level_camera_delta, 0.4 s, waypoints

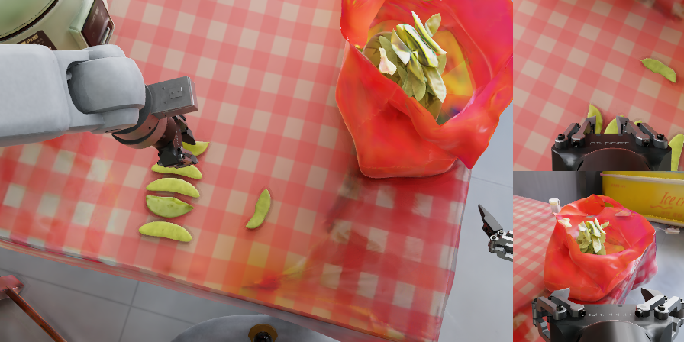R 351 844 205, -22 58 79, 96 1 26, 102. L -100 973 307, 28 96 6, 16 1 -99, 31. Camera 1021, 0 96 27, 100 0 0

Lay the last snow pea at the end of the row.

L546495443499446499499
